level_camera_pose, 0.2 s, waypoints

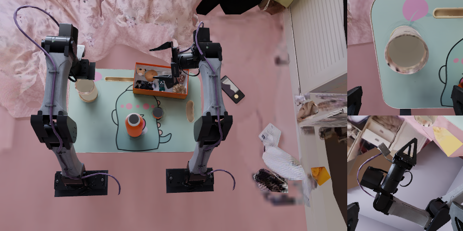R 46 849 392, -95 31 -1, 17 48 -86, 89. L -237 966 376, 1 100 1, 100 -1 2, 89. Camera 1164, 13 96 23, 99 -13 0
R512712348405531499517548414089 L441741344501600501600499502089

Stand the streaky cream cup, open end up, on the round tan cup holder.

done
